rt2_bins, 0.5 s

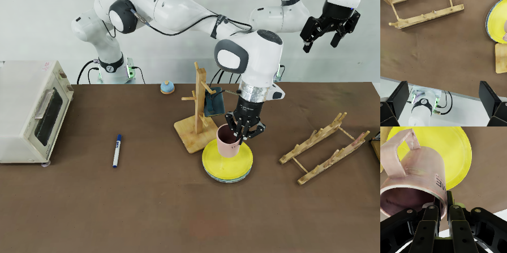R 589 146 161, 30 -12 -95, 54 84 6, 10. L 432 364 403, 0 1 -100, 25 -97 -1, 87. Camera 1066 -35 892, -59 2 -81, 3 100 1

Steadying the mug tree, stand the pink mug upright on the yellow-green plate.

0 125 133 111 123 127 134 255 128 128 129 128 128 128 2
